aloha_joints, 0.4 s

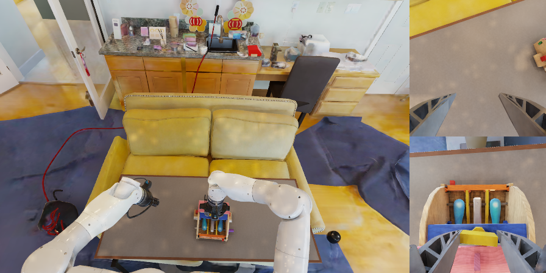R joints -151 82 136 -91 22 -26 53, 386 -3 359, -7 1 -100, 3 100 1, 44. L joints -72 -16 80 -113 -113 55 13, 417 326 410, 33 -10 -94, -31 -95 0, 59. Camera -59 54 1451, 67 1 -74, 5 -100 3
[-1.254, -0.274, 1.391, -1.974, -1.976, 0.956, 0.230, 0.73, -2.630, 1.434, 2.368, -1.588, 0.382, -0.461, 0.920, 0.55]

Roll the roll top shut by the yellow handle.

[-1.254, -0.274, 1.391, -1.974, -1.976, 0.956, 0.230, 0.74, -2.570, 1.414, 2.367, -1.815, 0.303, -0.244, 0.837, 0.47]
